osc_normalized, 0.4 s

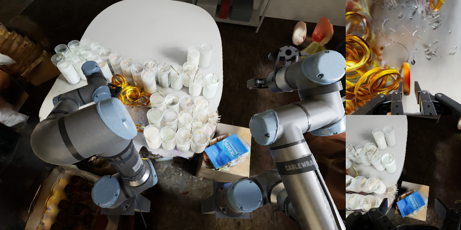R 370 -332 429, 49 1 -87, 0 -100 -1, 88. L 477 377 99, -1 -1 -100, -96 27 0, 26. Camera -88 -9 1011, 49 3 -87, 3 -100 -2

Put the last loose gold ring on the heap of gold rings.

[0.000, 0.000, 0.000, 0.000, 0.000, 0.000, -1.00, 0.002, 0.000, -0.001, 0.000, 0.000, 0.000, 0.39]
